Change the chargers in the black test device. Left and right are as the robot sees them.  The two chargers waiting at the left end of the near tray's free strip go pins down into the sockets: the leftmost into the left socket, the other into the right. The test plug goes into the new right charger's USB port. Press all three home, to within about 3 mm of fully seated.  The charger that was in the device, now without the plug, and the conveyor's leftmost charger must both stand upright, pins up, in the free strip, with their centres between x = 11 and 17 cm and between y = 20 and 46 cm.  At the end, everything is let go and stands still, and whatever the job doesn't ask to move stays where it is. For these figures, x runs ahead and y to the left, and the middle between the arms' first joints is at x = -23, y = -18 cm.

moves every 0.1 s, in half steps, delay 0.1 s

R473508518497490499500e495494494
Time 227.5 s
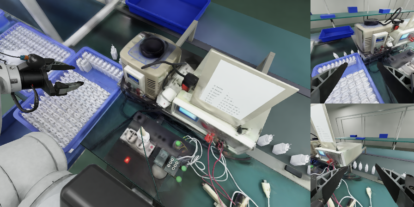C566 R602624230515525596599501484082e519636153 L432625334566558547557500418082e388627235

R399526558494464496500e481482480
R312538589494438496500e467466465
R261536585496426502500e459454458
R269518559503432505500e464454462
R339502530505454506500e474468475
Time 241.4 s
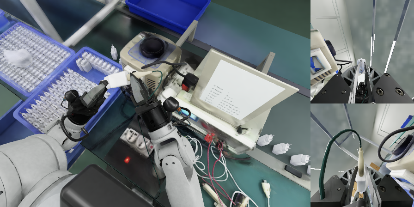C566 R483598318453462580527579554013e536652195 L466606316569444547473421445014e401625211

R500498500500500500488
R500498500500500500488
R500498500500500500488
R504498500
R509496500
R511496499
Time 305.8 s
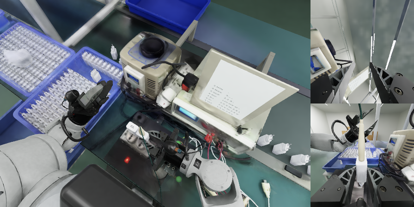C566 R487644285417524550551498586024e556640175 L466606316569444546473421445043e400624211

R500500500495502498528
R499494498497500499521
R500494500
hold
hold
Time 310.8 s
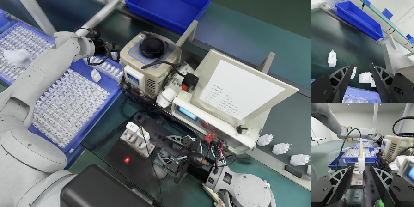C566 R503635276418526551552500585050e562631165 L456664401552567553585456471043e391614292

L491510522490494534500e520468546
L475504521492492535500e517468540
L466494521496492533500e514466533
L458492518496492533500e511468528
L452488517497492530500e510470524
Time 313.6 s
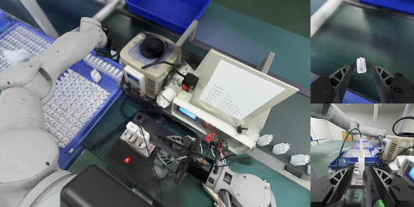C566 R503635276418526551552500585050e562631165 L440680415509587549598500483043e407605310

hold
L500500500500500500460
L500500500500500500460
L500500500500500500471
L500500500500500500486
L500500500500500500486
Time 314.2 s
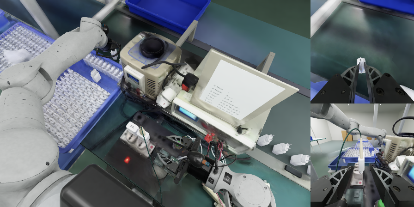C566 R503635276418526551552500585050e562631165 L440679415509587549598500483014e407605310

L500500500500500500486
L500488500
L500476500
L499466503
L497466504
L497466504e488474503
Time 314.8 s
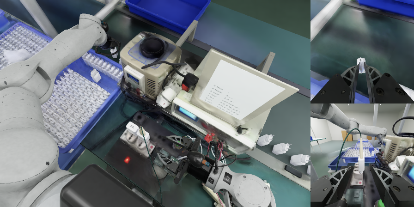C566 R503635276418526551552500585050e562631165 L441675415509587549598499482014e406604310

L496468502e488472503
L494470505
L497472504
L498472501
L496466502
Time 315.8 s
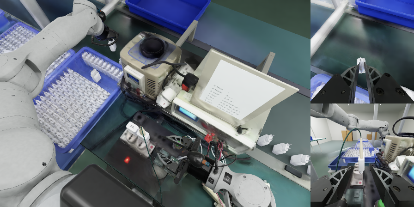C566 R503635276418526551552500585050e562631165 L441661415509587548598499482014e403596311

L497468504
L498468501
L498468501
L496466502
L498468501e494476501
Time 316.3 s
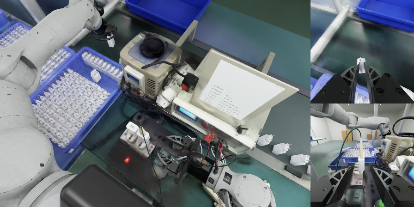C566 R503635276418526551552500585050e562631165 L441654416509587549598500482014e402593311

L496472502e494476501
L494480505
L496492502
hold
L497502499
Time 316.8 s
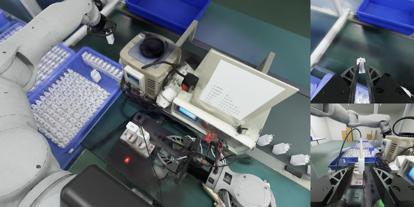C566 R503635276418526551552500585050e562631165 L441650416509587549598500483014e400590310

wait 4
L491498500503500501490e491498495
L472492498507502501490e474490484
L448486494512504501490e454482469
L424480486513508500490e436472451
L412482470516512501490e424464435
L406484453516514501490e420458419
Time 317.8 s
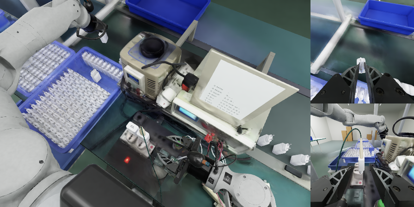C566 R503635276418526551552500585050e562631165 L429646413513581558597501476014e390585301

L412488429512518501490e424456408
L421492412509520500490e433454399
L437500397504522498490e444454398
L449512387498522501490e457458403
L464512395497520499490e469466413
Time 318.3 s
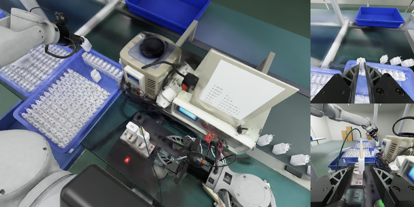C566 R503635276418526551552500585050e562631165 L413645390527576559590502457014e375575280

L478508415498516496490e480474432
L486502449499508498490e491484458
L494500478e497492484
L500500496
hold
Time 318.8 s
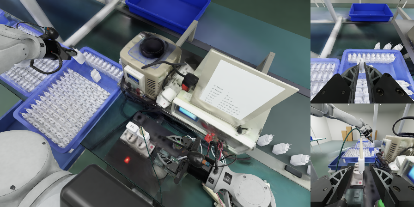C566 R503635276418526551552500585050e562631165 L411646379532577556587500450014e372571270

hold
hold
L498538505494500501490e504514522
L494622516480502505490e519542571
L497680521473506513490e536560609
L506646517478508515490e538548593
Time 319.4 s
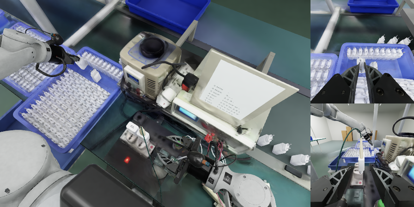C566 R503635276418526551552500585050e562631165 L408668381528584546586499449014e374575277

L510564511490506507490e522522545
L505512506
hold
hold
hold
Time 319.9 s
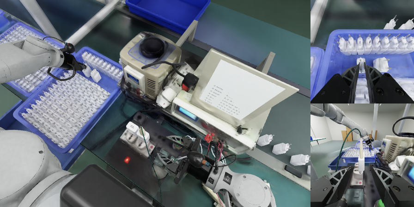C566 R503635276418526551552500585050e562631165 L409676382527587542585499447014e377580286

L503502501
L503504501
L501504502
L498506501
L500506500
L502508499
L500506500
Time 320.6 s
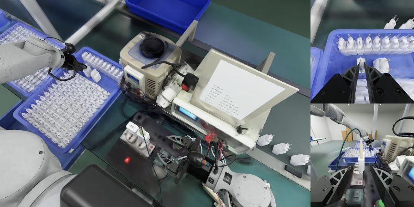C566 R503635276418526551552500585050e562631165 L410677382527587542585499447014e378580287

L497506499
hold
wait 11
L499502498501500502522
L500500500501500502522
L502500499500500500517
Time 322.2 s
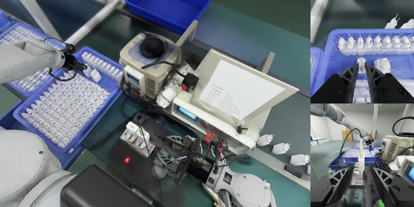C566 R503635276418526551552500585050e562631165 L409677382527587542585500447033e378580287

hold
hold
hold
L490468485e488488475
L473410458e468468429
L461392452e465462415
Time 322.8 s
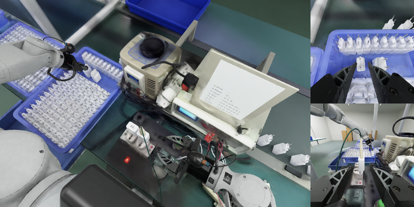C566 R503635276418526551552500585050e562631165 L408670378527587541584499446035e376578283

L473438476e483478451
L492484493
hold
hold
hold
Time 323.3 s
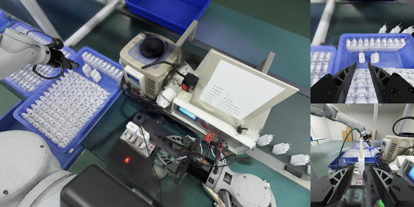C566 R503635276418526551552500585050e562631165 L405662375527587542585500447035e373575275

hold
hold
hold
hold
hold
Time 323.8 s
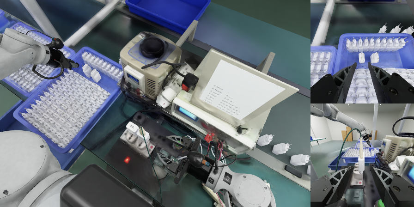C566 R503635276418526551552500585050e562631165 L405662375527587542585500447035e373575275

hold
hold
hold
hold
hold
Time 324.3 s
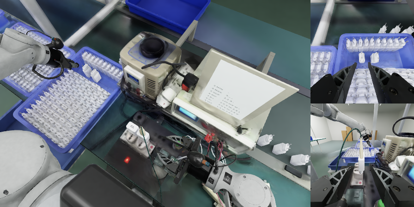C566 R503635276418526551552500585050e562631165 L405662375527587542585500447035e373575275

done
